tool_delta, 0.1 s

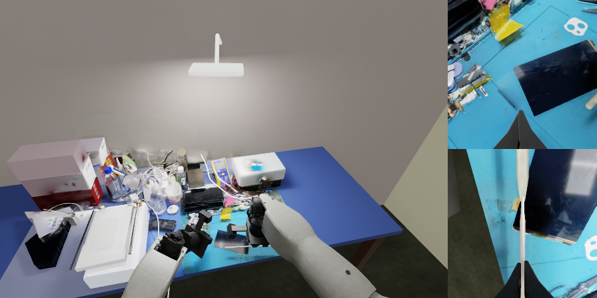R 107 759 449, -5 100 0, -5 0 100, 3. L -66 748 471, 43 69 58, 80 0 -60, 0. Base. Camera 807, 0 59 81, 100 1 0

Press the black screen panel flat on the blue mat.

R531490507500505496497 L495493473501501498500 B500500500
